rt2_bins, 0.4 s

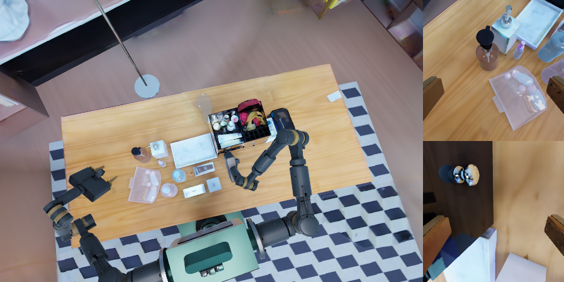R 387 -223 70, 50 -2 -87, -87 4 -50, 63. L 472 353 341, 36 -53 -77, -82 -57 0, 72. Camera 227 -75 1475, 21 -7 -98, -31 -95 0

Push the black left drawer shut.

0 132 128 128 128 125 129 30 128 128 128 128 128 128 0
